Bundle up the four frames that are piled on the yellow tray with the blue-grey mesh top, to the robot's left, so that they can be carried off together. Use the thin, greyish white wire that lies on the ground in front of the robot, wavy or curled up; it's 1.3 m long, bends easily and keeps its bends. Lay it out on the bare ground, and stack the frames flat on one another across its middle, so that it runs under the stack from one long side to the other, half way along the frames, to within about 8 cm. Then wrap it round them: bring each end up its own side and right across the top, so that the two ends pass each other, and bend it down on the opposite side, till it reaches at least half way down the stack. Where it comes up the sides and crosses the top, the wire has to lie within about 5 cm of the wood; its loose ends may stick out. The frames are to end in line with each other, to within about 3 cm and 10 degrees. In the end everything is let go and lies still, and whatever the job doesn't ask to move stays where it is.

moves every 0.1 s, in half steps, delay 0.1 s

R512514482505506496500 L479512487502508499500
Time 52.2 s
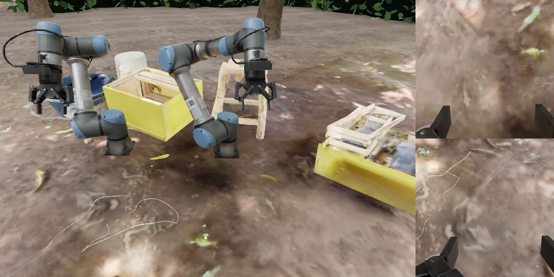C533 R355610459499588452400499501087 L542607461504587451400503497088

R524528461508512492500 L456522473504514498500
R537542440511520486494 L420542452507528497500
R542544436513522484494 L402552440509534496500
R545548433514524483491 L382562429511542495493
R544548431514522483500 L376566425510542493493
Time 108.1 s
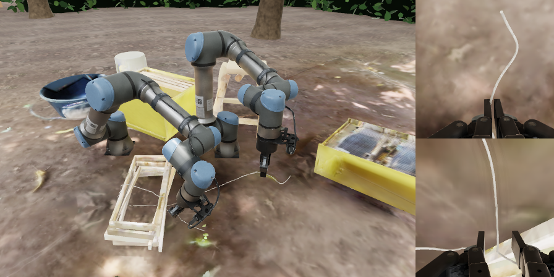C533 R469694426470592526435500424032 L550660438502600500472500404005

R508350503471508469500
R490346513480510478500 L487476506499502494495
R476350521482510479500 L474454509497504488495
R433382531487512484506 L451418517493508479495
R398410540488514488506 L437400521491510474495
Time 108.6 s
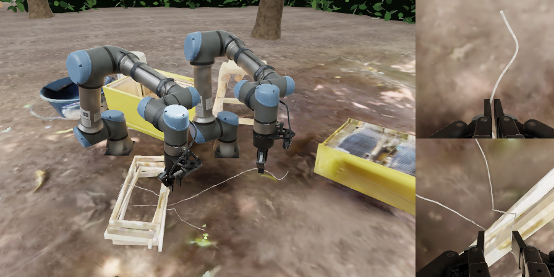C533 R466662428493599507430500429032 L547654439507600498471500404005

R366450548493514494510 L416384523488512468495
R361468547497514497505 L408384525487512466495
R355484548499514498510 L395390520486516467495
R355484548499512498506 L389394516486520467495
R353484549497512499510 L378404510485530470495
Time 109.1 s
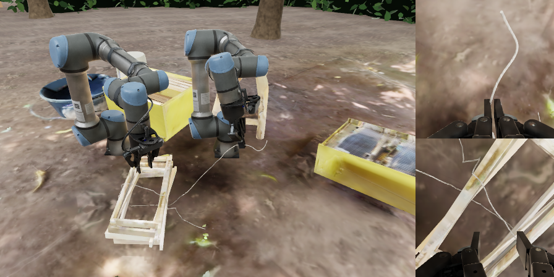C533 R436652438497600503422500437045 L527629444531594487461500408005

R355484548497512499505 L371412510485536470495
R355486548497512499509 L364426509489540481495
R353486549499512498506 L358434505494542492495
R353486549499512498510 L353450499500544500495
R353486549499512498506 L348460492500546500495
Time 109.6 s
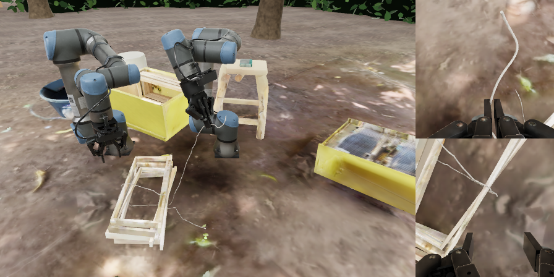C533 R402648450498600502417500445057 L496611446538587468435500424005

R356486550499512498510 L345474489500546500495
R356486550500512500505 L344482487500546500495
R356486550498512501510 L341494486500548500495
R353486549497512499505 L340500484500550500495
R353486549497512499510 L342514482500554500495
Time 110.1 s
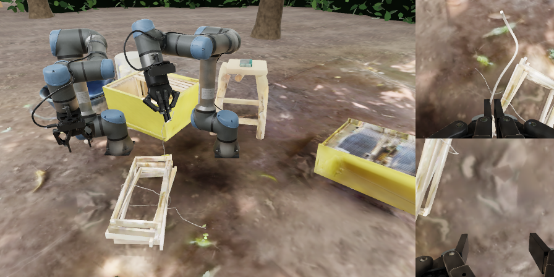C533 R369645461499600502412500453070 L461605443524587456412500453005

R353486549499514498505 L343522481500560500495
R356488550500512500510 L347538479500562500495
R353486549499512498505 L349548479500564500495
R368486542497510499508 L354566476506562499495
R380486539497510499500 L361576477513564499495
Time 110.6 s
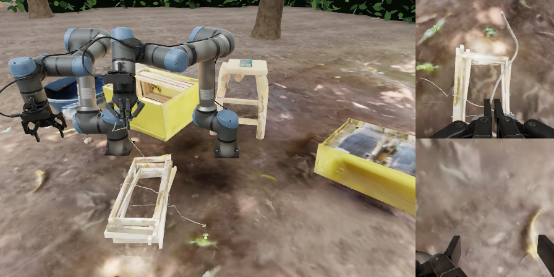C533 R335642472500600501408500462082 L425613439501587450400500498005

R412492528498508501505 L372592477523564497495
R433492521500506500500 L379602477528564494495
R468496507 L392616477530564489495
R486496504 L404622474530564485495
L421634480529564481495
